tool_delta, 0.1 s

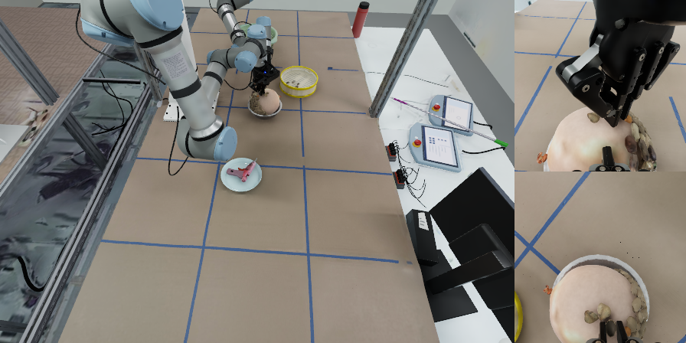R 22 839 1081, 7 99 11, -78 12 -61, 16. L 34 848 1135, 1 71 -71, -100 0 -2, 0. Camera 995, 0 82 58, 100 0 0

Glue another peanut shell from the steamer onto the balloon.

R500499494500500500501 L500500500
